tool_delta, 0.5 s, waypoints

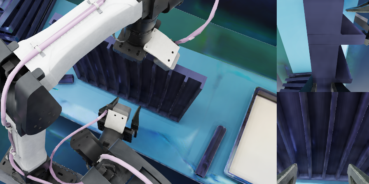R -31 788 234, 39 21 90, 92 -3 -39, 63. L -10 598 309, -10 99 5, -42 0 -91, 12. Camera 959, 0 94 33, 100 0 0

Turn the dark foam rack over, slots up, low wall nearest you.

R500494499495507499501 L499500500500500500488
